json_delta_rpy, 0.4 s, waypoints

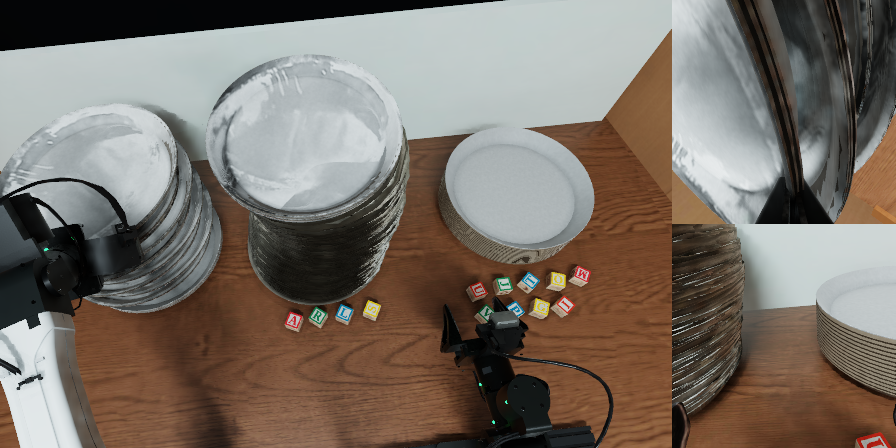R 243 -235 176, 99 6 -8, 6 -100 -6, 92. L 359 397 319, 56 30 -77, -78 -12 -61, 4. Camera 54 11 912, 46 -3 -89, -10 -99 -2

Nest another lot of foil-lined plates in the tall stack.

{"right": {"rotation": {"roll": 0.0, "pitch": -0.1, "yaw": 0.0}}, "left": {"position": {"x": -0.7, "y": 4.8, "z": 36.1}, "rotation": {"roll": 3.5, "pitch": -2.3, "yaw": 0.0}, "grip": 0.00}}
